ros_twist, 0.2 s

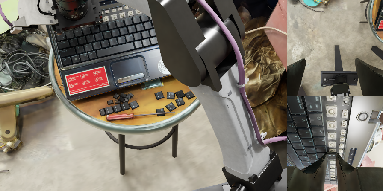R 431 -16 106, 38 0 -93, 92 5 38, 16. L 277 280 317, 47 2 -88, 3 -100 0, 87. Camera -120 4 713, 48 -12 -87, -23 -97 0

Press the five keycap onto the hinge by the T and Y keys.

right_twist: {linear: {x: 0.002, y: 0.001, z: -0.004}, angular: {x: 0.00, y: -0.02, z: 0.01}}
right_gripper: {position: 0.008}
left_twist: {linear: {x: 0.000, y: 0.000, z: 0.000}, angular: {x: 0.00, y: 0.00, z: 0.00}}
left_gripper: {position: 0.087}
